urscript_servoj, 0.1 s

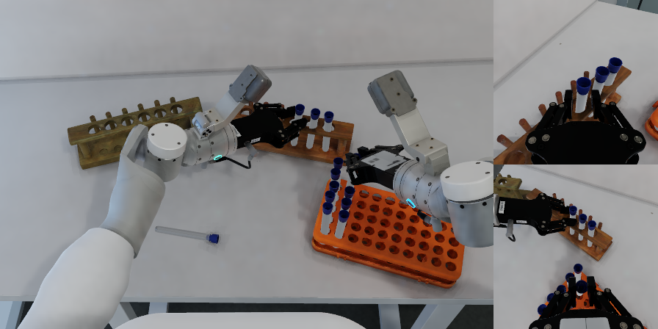R joints 59 57 -65 -115 92 38 -32, 513 -134 174, 69 34 -63, 45 -89 2, 14. L joints -52 7 37 -43 -18 7 -41, 648 -51 99, 50 -82 -29, -85 -52 0, 23. Camera 24 7 878, 56 3 -83, 1 -100 -3
servoj([1.0261, 1.0008, -1.1310, -1.9987, 1.6038, 0.6564, -0.5538]) # right
rq_move(206) # right
servoj([-0.9011, 0.1307, 0.6526, -0.7535, -0.3124, 0.1188, -0.7145]) # left
rq_move(173) # left

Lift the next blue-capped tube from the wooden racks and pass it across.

servoj([0.9803, 0.9890, -1.1695, -1.9691, 1.5372, 0.6043, -0.5248]) # right
rq_move(255) # right
servoj([-0.9194, 0.1187, 0.6540, -0.7156, -0.3119, 0.1042, -0.7210]) # left
rq_move(255) # left
